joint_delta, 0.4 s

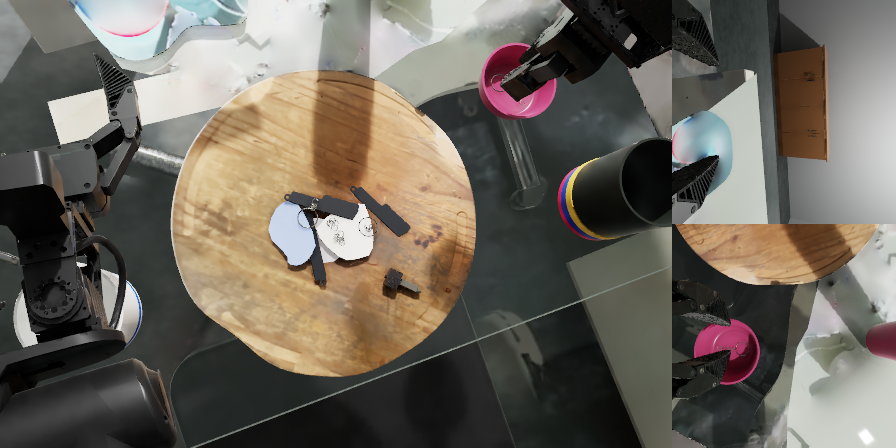R joints -52 -53 78 -94 -86 61 -21, 364 -271 91, 8 5 -100, 53 -85 0, 30. L joints 20 8 1 -108 5 7 -5, 485 232 219, 96 -11 -24, -12 -99 -1, 95. Camera 203 141 867, 7 -18 -98, -32 -94 15

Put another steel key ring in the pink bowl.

R499491490475470511468499
